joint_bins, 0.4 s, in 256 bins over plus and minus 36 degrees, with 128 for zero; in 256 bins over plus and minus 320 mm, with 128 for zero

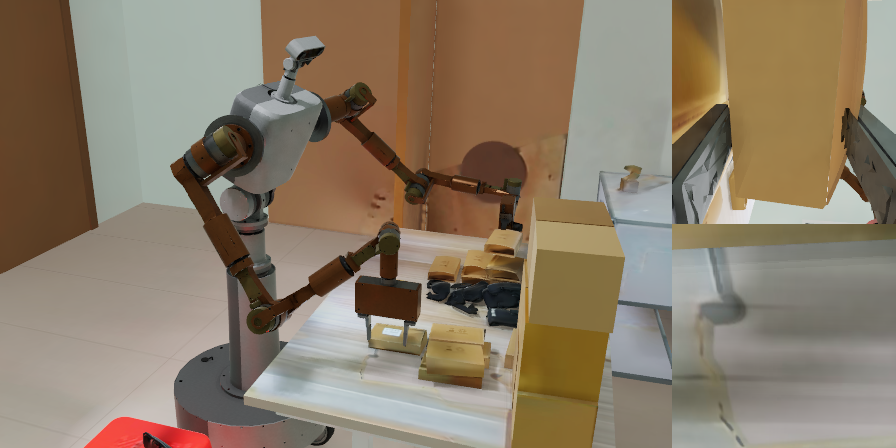R joints 150 -77 -89 -93 20 128 -76, 612 -312 61, 0 0 -100, 99 12 0, 84. L joints 29 66 -89 -46 -113 84 4, 755 343 133, 11 -99 -7, 0 -7 100, 38. Base. Camera 1118 -1680 892, -40 85 -34, 90 43 0

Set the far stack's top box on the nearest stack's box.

128 128 128 128 128 128 128 255 133 124 132 121 122 121 128 113 128 128 128
